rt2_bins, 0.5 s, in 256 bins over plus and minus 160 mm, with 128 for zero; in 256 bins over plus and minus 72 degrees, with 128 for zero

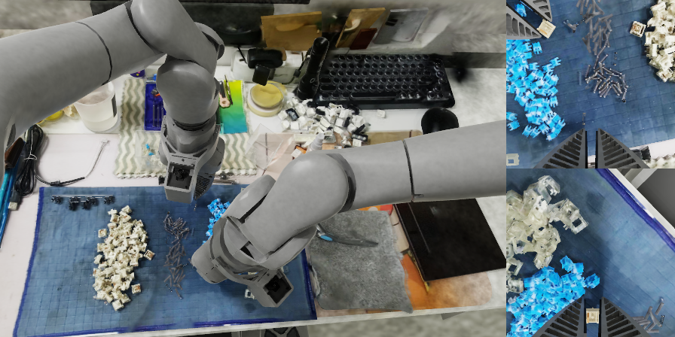R 401 -12 27, 18 15 -97, -64 77 0, 13. L 537 16 50, 1 0 -100, 24 97 1, 9. Camera 179 27 764, 48 -16 -86, -12 -99 12

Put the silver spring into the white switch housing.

0 128 128 128 128 128 128 237 127 126 123 128 127 126 233
